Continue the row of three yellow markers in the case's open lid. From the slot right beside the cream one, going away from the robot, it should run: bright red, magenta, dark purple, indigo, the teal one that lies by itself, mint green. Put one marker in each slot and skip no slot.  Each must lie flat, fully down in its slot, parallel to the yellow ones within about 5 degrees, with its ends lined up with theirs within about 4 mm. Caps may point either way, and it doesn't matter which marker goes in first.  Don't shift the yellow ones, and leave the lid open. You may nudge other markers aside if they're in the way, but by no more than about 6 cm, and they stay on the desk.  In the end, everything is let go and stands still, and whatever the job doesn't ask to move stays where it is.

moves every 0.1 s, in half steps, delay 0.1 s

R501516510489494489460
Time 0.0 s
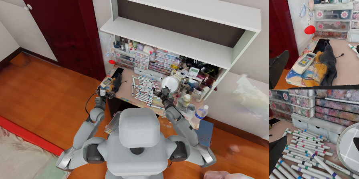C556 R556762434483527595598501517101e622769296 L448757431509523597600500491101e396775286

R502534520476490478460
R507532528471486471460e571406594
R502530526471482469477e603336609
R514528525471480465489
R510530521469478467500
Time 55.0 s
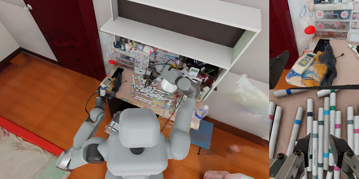C556 R532795459466594506520501598032e585689376 L448757431509523597600500491101e396775286

R538536539
R524538522e497542508
R511522505e506522501
R500506500
R504498502
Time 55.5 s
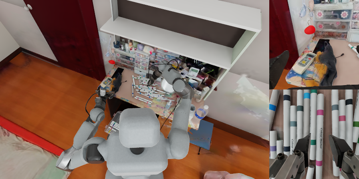C556 R536802464467594506519501598032e582699378 L448757431509523597600500491101e396775286

R504498502
R504498502
hold
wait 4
R502506500500502500482
R502512500502502500482
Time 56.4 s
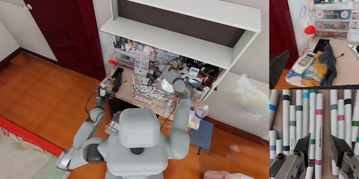C556 R537802465467594506520500598028e582699378 L448757431509523597600500491101e396775286

R500518498500502500486
R497520494
R498520496
R496518498
R494512501
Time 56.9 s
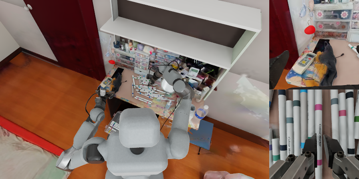C556 R538806465467594507521500598014e583700379 L448757431509523597600500491101e396775286

R494508501
R494506501
R494508501
R494510503
R494508503
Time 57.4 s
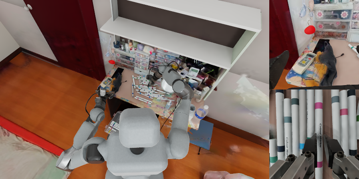C556 R538807465467594507521500598014e582702379 L448757431509523597600500491101e396775286

R494508501e504512500
R494504501500498502486e506510499
R494500499500500502486
R500500500500500500489
R498502498500500500489
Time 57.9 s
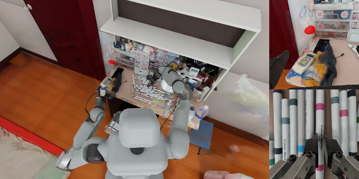C556 R537808465467594507521500598012e583703379 L448757431509523597600500491101e396775286

R498502500500500500489
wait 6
R500478498
R500458498
R484428481
R471414465502504500490
R435438426500504502490
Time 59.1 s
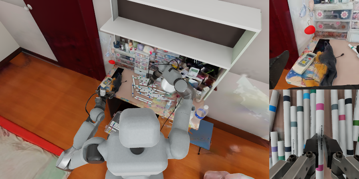C556 R535797462468594508523500597012e586696376 L448757431509523597600500491101e396775286

R408468396500502502490
R396494373498502500490
R394498371498502500490
R396498375498502500490
R398498377498504502490
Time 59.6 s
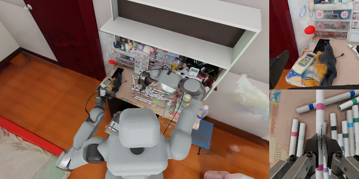C556 R512794437469594511530499595012e593684371 L448757431509523597600500491101e396775286

R398500379498504502490
R402502379498504500490e476480504
R402516379498504500490e457480512
R407526382500504498490
R413548388500506500490
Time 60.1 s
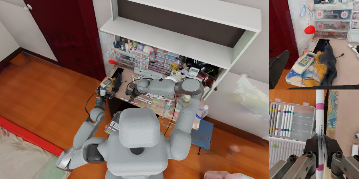C556 R488797410469594513538500593012e587683373 L448757431509523597600500491101e396775286

R411562388500504500490
R424586399498504500490e411532534
R431600410498504500490e409550533
R455620430500506496490
R458630436498508498490
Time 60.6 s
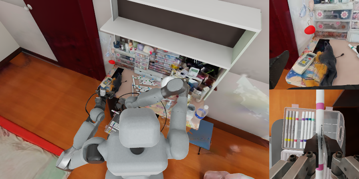C556 R469818388469594515543499590012e570696380 L448757431509523597600500491101e396775286

R463634445498508500490e457642516
R465636449498506500490e472660503
R470630457496508500490
R471620467498506500490
R487602487e496616474
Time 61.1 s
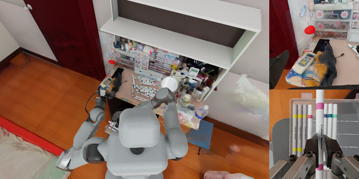C556 R460849377470594516548500588012e560726381 L448757431509523597600500491101e396775286

R499590494e515610470
R502564498498506500490
R500544502
R499520506
R502508504e509518493
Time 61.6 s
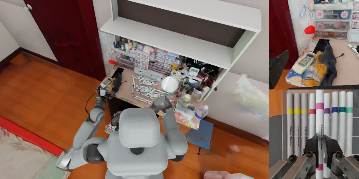C556 R460864376471594517549500587012e559742377 L448757431509523597600500491101e396775286

Re512514495
hold
R500500504
R502500504
R502500504
hold
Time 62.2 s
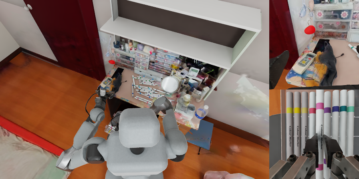C556 R460864376471594517549500587012e559744376 L448757431509523597600500491101e396775286

hold
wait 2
R502512500
R502522500
R502526498
R500524496e509532485
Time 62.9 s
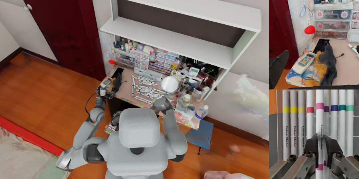C556 R460867376471594517549500587012e560746375 L448757431509523597600500491101e396775286

R498514496e513530485
R500506496
R498500502500502502514
hold
hold
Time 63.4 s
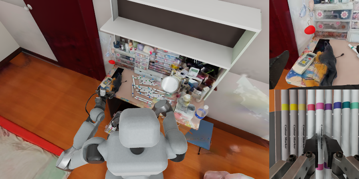C556 R460869376470594517549500587020e561750373 L448757431509523597600500491101e396775286

R502502500500500500494
R502502500500500498493
R502502500500500498495
hold
Re504506498
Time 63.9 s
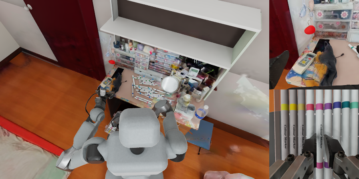C556 R460869376470594517549500587015e561750373 L448757431509523597600500491101e396775286

Re504506498
hold
hold
hold
hold
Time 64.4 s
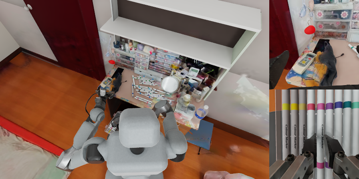C556 R460869376471594517549500587015e561750373 L448757431509523597600500491101e396775286

hold
hold
hold
hold
R500474500
R500448500
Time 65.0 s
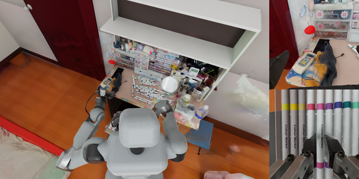C556 R461866376472594517550499587015e563748374 L448757431509523597600500491101e396775286

R500410498500498502540
R502390496500498502540
R507392491500498502540
R509406485500498504540
R511434487500498502540
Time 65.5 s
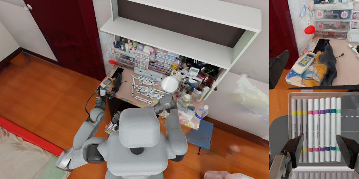C556 R463846375471594517550500587067e568740377 L448757431509523597600500491101e396775286

R507452489500498502533
R501474494500500500518e499470510
R500490496500500500507e495478509
hold
R502500496
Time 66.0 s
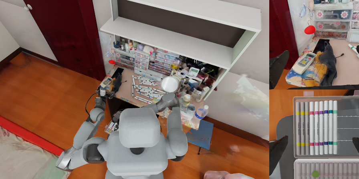C556 R464840374471594517550500587099e571734379 L448757431509523597600500491101e396775286

R500500496
hold
hold
hold
hold
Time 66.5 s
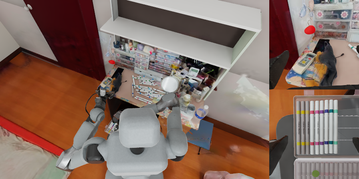C556 R464840374471594517550500587099e571734379 L448757431509523597600500491101e396775286

hold
hold
hold
hold
hold
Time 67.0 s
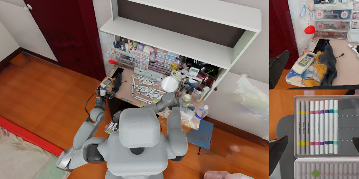C556 R464840374470594517549500587099e571734379 L448757431509523597600500491101e396775286

hold
hold
hold
hold
hold
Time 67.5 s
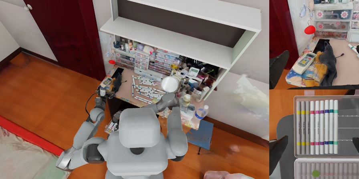C556 R464840374470594517549500587099e571734379 L448757431509523597600500491101e396775286

done
